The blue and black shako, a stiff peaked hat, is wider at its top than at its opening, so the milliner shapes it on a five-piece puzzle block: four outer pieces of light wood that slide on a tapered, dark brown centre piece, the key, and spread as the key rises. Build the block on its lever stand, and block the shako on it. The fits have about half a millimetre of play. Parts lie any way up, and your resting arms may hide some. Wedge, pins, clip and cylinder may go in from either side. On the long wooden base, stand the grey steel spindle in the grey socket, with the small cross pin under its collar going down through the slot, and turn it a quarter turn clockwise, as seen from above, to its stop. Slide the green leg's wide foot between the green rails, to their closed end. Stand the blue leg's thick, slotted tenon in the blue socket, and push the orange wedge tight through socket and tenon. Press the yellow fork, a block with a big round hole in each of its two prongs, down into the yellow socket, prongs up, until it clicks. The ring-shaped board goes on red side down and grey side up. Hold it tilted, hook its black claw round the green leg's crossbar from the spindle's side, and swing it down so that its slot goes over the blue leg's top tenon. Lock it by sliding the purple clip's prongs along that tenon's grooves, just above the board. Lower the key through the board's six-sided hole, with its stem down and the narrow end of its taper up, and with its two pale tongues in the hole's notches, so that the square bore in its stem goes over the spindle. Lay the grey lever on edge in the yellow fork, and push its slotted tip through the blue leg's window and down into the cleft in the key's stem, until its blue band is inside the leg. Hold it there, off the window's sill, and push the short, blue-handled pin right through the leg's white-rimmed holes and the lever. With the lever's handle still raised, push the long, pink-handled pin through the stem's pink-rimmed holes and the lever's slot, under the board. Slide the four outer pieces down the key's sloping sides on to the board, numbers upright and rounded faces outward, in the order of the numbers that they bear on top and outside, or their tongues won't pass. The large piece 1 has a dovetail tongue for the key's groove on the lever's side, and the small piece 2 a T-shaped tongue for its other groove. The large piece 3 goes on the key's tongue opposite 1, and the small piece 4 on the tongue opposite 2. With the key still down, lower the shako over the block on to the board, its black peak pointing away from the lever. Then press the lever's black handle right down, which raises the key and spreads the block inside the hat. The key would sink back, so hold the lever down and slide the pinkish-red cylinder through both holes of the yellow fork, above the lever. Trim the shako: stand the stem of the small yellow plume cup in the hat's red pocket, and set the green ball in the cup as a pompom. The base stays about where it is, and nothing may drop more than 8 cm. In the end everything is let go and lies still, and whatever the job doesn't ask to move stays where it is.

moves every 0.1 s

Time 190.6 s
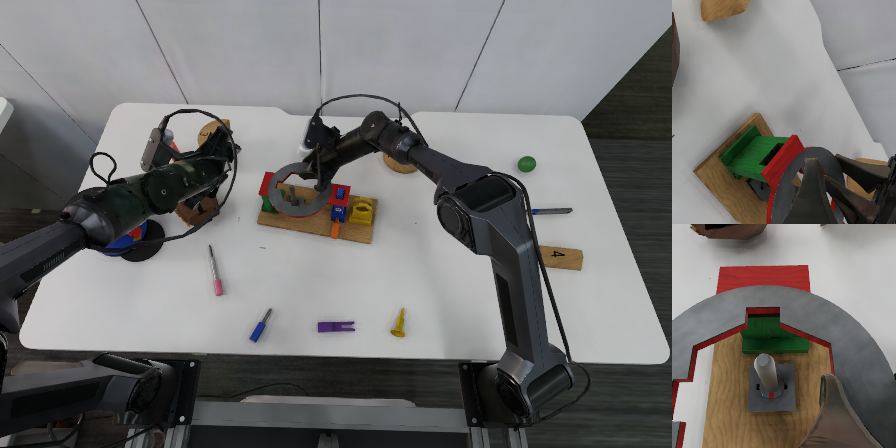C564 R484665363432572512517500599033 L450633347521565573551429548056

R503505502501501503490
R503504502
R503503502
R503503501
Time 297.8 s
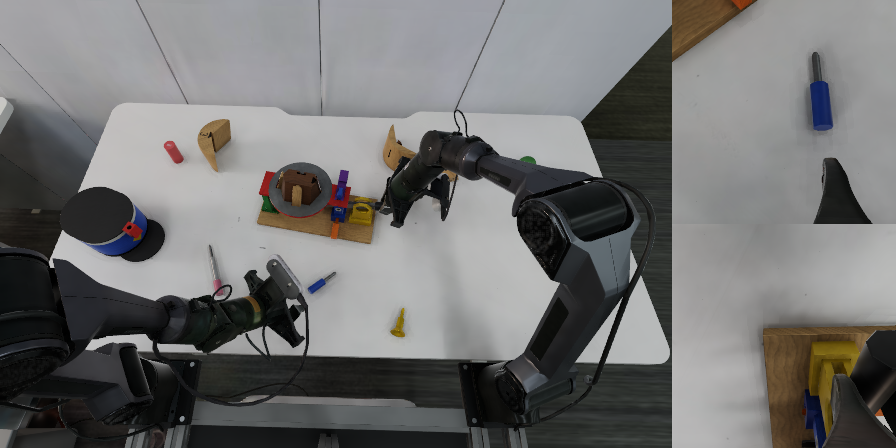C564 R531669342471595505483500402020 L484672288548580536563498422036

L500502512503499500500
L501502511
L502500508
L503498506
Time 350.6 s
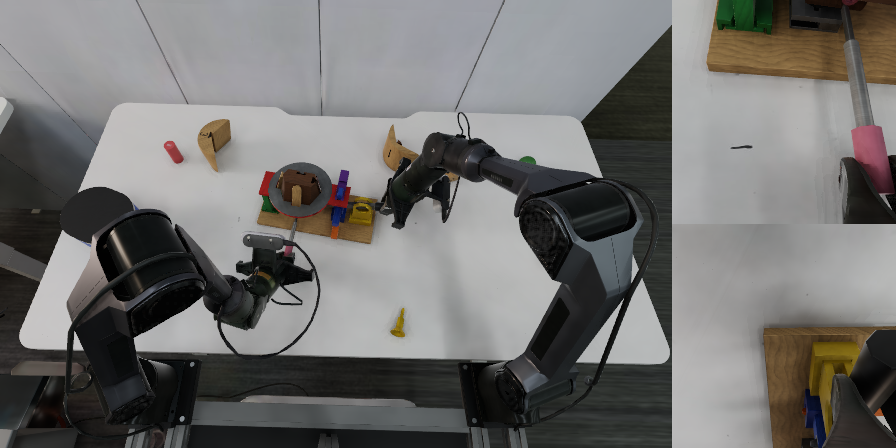C564 R531669342469595506483500401020 L477680315521570568598485485017

hold
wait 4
L500501501
L500501501500502501490
L500501502
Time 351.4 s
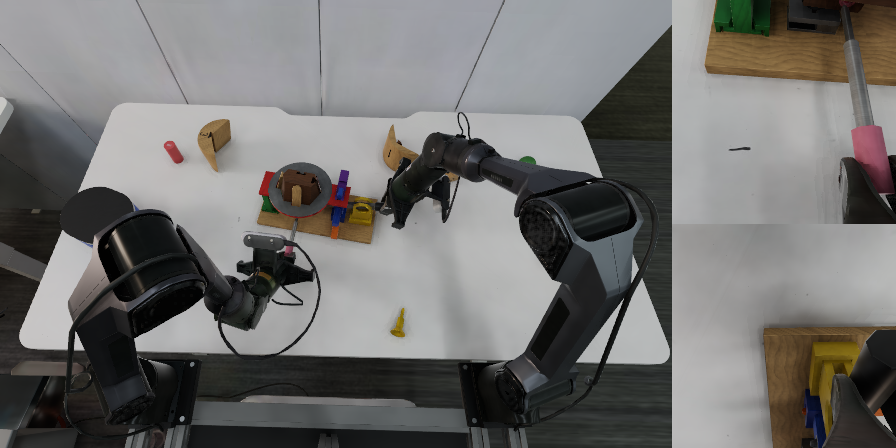C564 R531669342469595506483500401020 L477680315522570568598486484017

L499501502501502501490
L500501502501503501490
L499500503
L499500503
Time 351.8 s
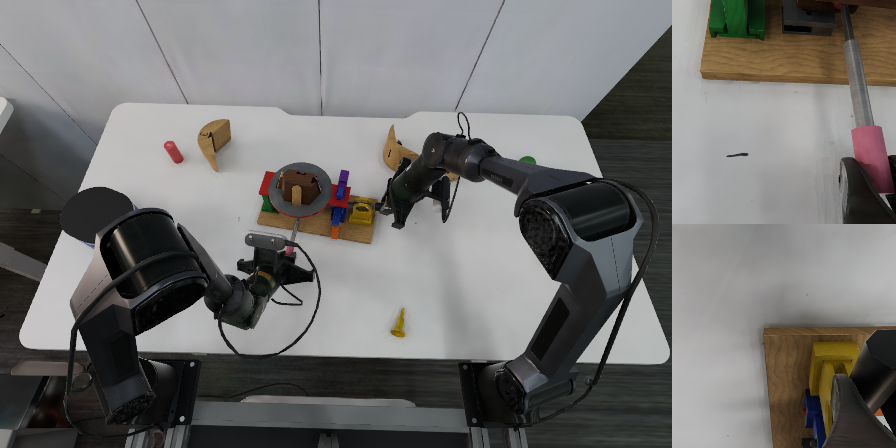C564 R531669342469595506483500401020 L477681316523570568597487481017

L499501502500502501490
hold
hold
hold
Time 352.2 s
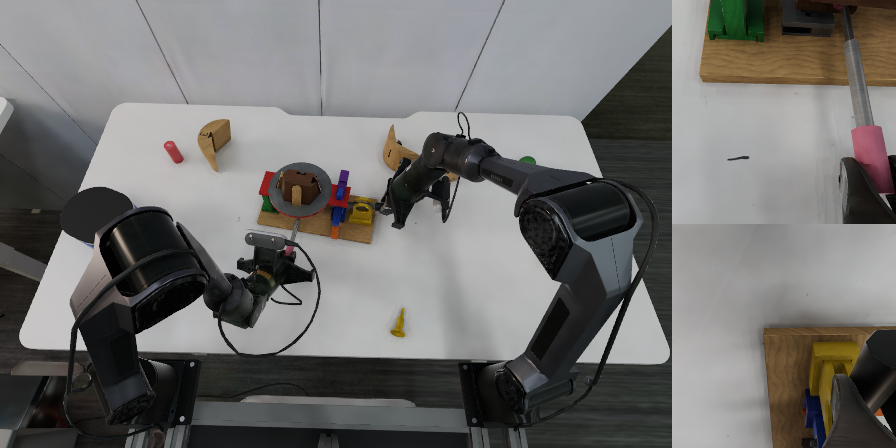C564 R531669342469595506483500401020 L477681316523570568597487480017

hold
hold
hold
hold
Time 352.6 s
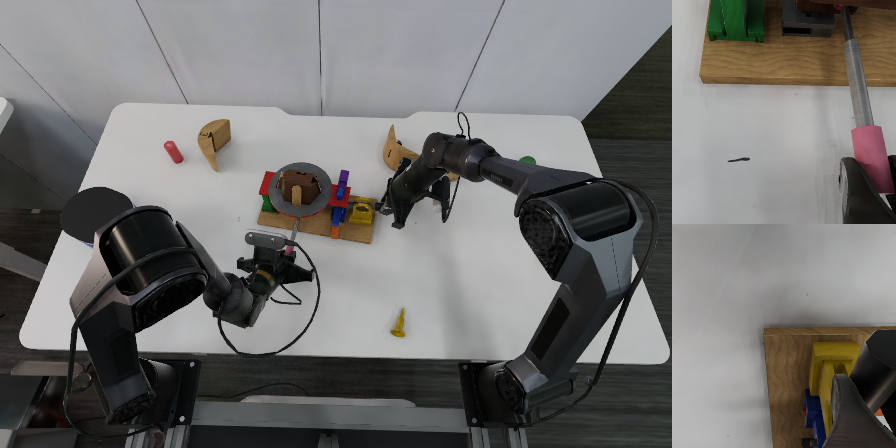C564 R531669342469595506483500401020 L477681316523570568597487480017

L499500500
L499499500
hold
L500499500
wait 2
L500499501
hold
L501499502
L502499503
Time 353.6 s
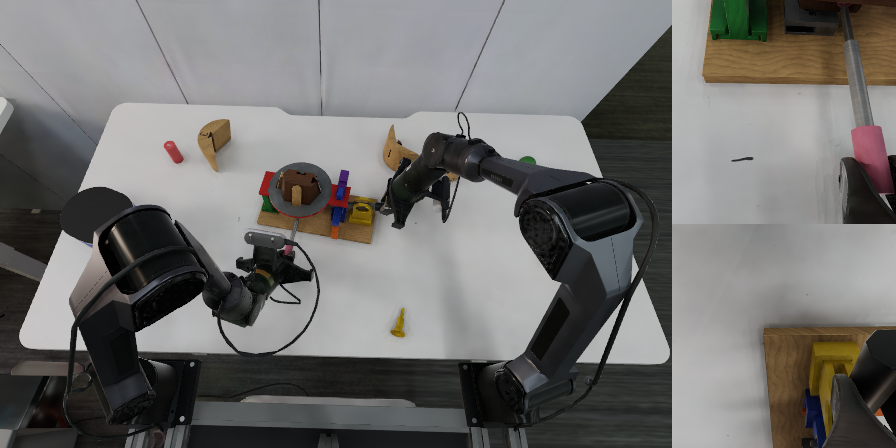C564 R531669342469595506483500401020 L476681317523570567597488480017

L502499503
L502499503
L502499504
L502499504
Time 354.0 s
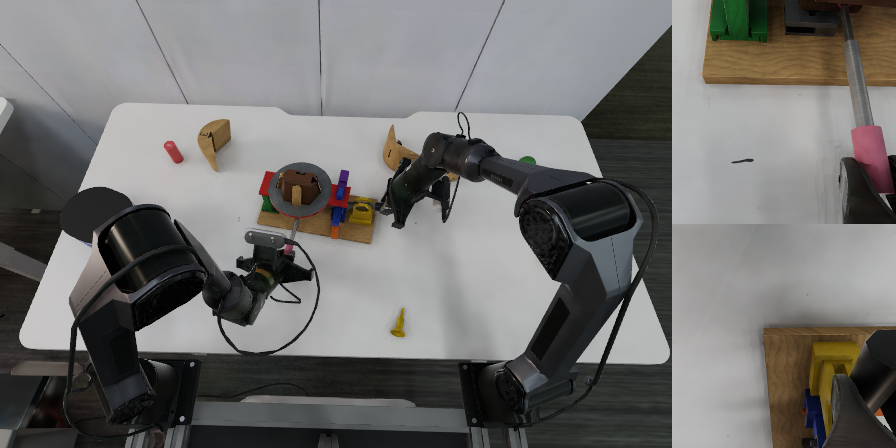C564 R531669342469595506483500401020 L476681317523571567597488480017

L503498505
L503498505
L503498506
L503497507
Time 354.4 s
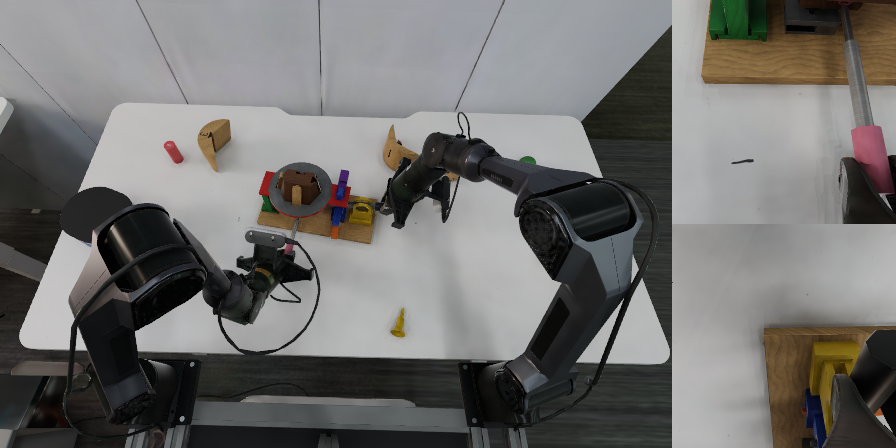C564 R531669342469595506483500402020 L476681317523571567597488480017

L503497507
L503497508
L503496508
L504496509503500498490
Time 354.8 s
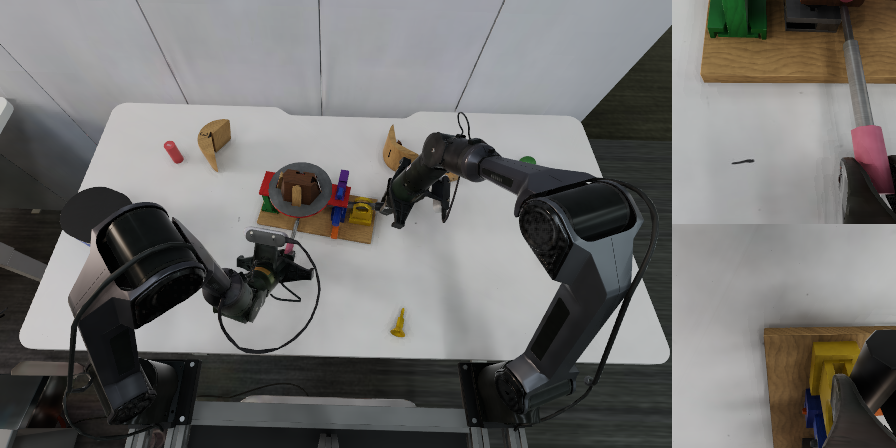C564 R531669342469595506483500402020 L476682317522572566597489479017

L504495509503500498490
L504495508503499498490
L504495508503499498490
L504495508503499498490
L504495508503500498490
L504495508503499498490
L503495508503499498490
L503495507503499498490
L504495507503499498490
L503495507503499498490
L503495507503499498490
L503495507503499498490
L503495507503499498490
L503495507503499498490
L503495507503500498490
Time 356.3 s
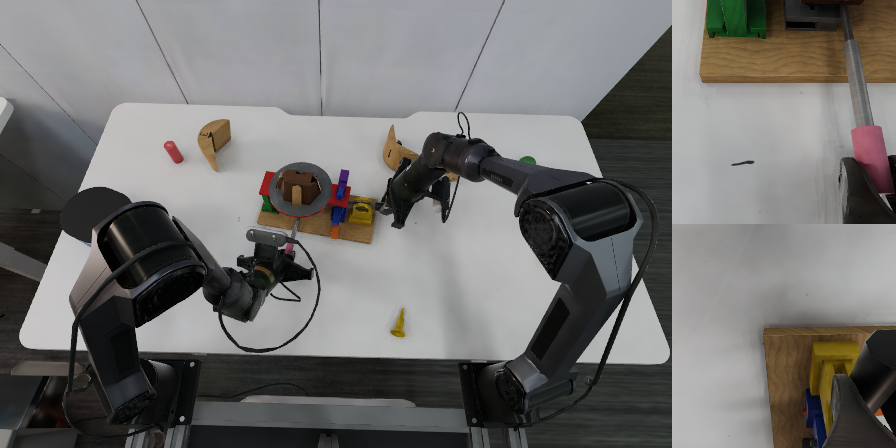C564 R531669342468595506482500402020 L476682317523572565597489479017

L502496502503500498490
L502497499503500498490
L501497496
L500497494
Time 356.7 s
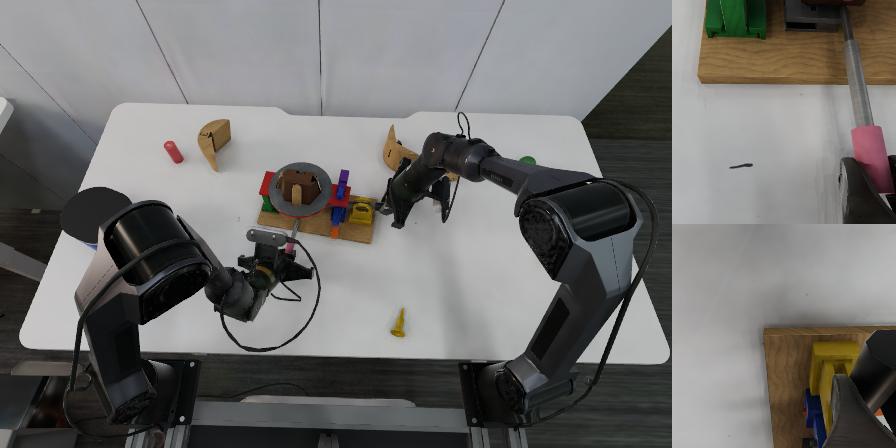C564 R531669342468595506482500402020 L477683318523571566597488479017

L499497491
L499497491
L499495493
L499493496
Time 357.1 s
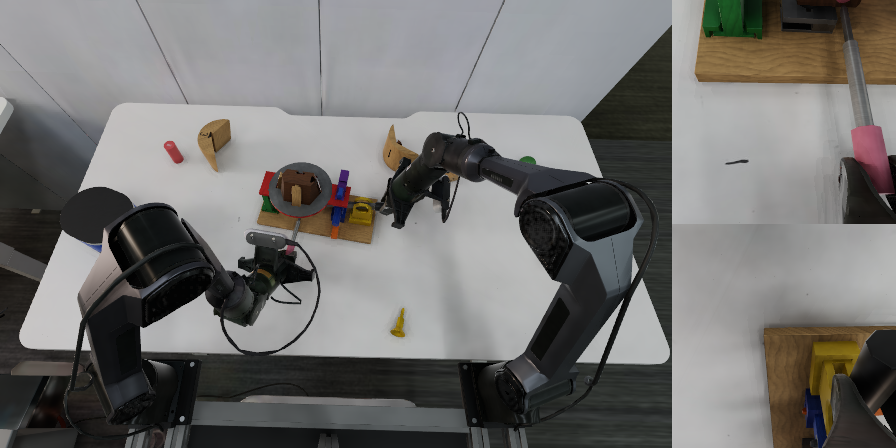C564 R531669342468595506483500402020 L477682317524570567597487479017

L497495496
L497495496
L497496496
L497496496
L497496496
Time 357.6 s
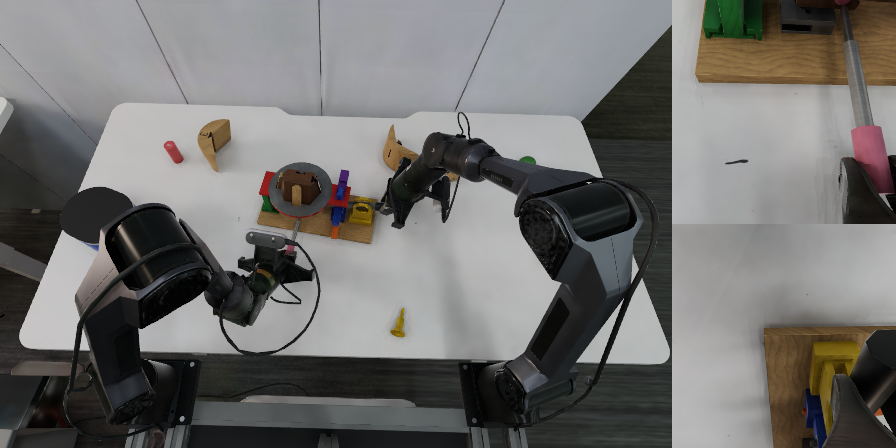C564 R531669342468595506483500402020 L477682317524570567597487479017

L497497496
L497498497
L498501497
L498503495
